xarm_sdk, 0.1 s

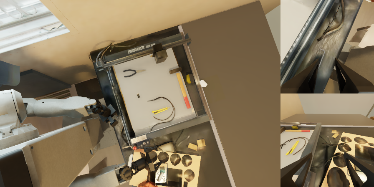R 445 -234 131, 93 3 -36, 3 -100 0, 89. L 243 55 21, 22 -46 -86, -90 -44 0, 45. Camera 441 104 1068, 2 5 -100, 95 -30 0
right.set_servo_cartesian([444.6, -233.5, 130.7, -179.2, -68.6, 1.2])
right.set_gripper_position(841)
left.set_servo_cartesian([242.8, 55.3, 20.9, 180.0, -30.9, -64.2])
left.set_gripper_position(423)

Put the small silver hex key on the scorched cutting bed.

right.set_servo_cartesian([444.6, -233.5, 130.9, -179.3, -68.6, 1.2])
left.set_servo_cartesian([245.2, 54.2, 16.6, 180.1, -31.1, -64.2])
left.set_gripper_position(427)
